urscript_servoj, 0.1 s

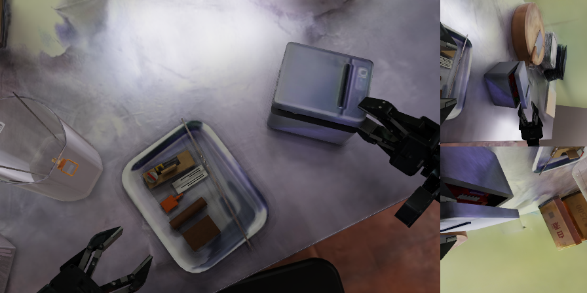R joints 27 -22 -18 -95 45 -50 12, 363 -264 144, 79 59 -17, 36 -22 91, 35. L joints 55 37 13 -144 17 13 -37, 246 149 211, 49 -79 -37, -85 -53 0, 53. Camera 206 25 1006, 19 -5 -98, -26 -97 0
servoj([0.4707, -0.3840, -0.3145, -1.6610, 0.7871, -0.8785, 0.2048]) # right
rq_move(170) # right
servoj([0.9675, 0.6416, 0.2288, -2.5094, 0.3029, 0.2318, -0.6484]) # left
rq_move(128) # left

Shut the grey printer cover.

servoj([0.4842, -0.3935, -0.3531, -1.6206, 0.9113, -0.9500, 0.0696]) # right
rq_move(171) # right
rq_move(126) # left
